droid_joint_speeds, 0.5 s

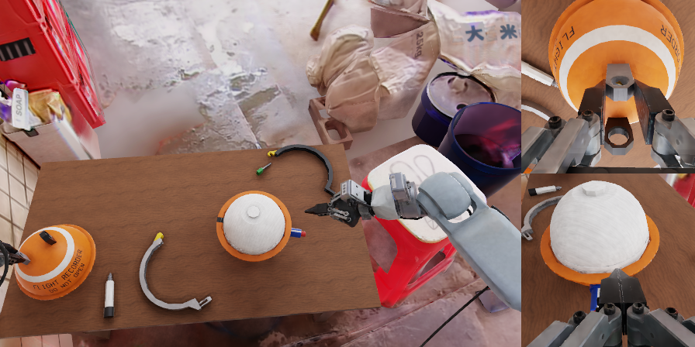R joints -40 30 -2 102 37 -16 -57, 435 -109 603, 17 85 -49, 98 -19 0, 0. L joints 89 51 4 -90 97 2 -45, 370 549 616, 10 -11 -99, 75 66 0, 22. Camera 103 31 1381, 50 -4 -87, -8 -100 0

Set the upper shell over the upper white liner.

[0.00, 0.00, 0.00, 0.00, 0.00, 0.00, 0.00, 1.00, -0.26, 0.47, -0.07, -0.19, -0.13, 0.00, -0.31, 1.00]
